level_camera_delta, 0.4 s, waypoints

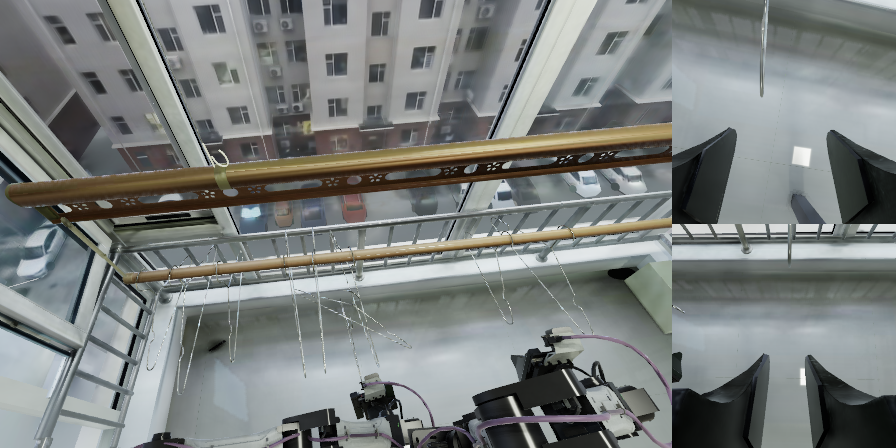R 413 784 221, -11 47 87, 99 2 11, 29. L 79 1124 219, -18 49 85, 96 -10 25, 75. Camera 859, -2 78 63, 100 3 0

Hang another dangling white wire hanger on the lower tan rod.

R500500500500500500501 L479508500501502511501
